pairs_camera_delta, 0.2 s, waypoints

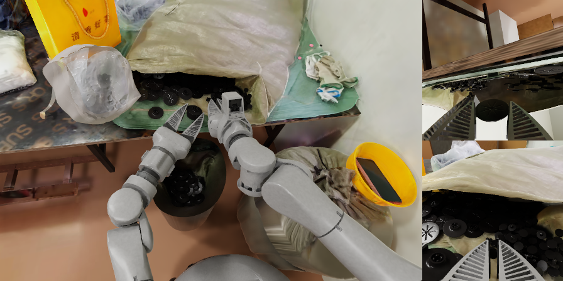R 13 -121 696, -22 -53 82, 97 -14 17, 11. L -56 -86 668, 39 -71 59, -87 -49 -1, 47. Camera 601, 10 -48 -87

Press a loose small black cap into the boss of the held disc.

R: position x=+5 y=-3 z=-16 rotation rx=-3.4 ry=-6.7 rz=-2.3 grip=-4 | L: position x=+17 y=+5 z=+4 rotation rx=-0.1 ry=+2.1 rz=-1.1 grip=-13
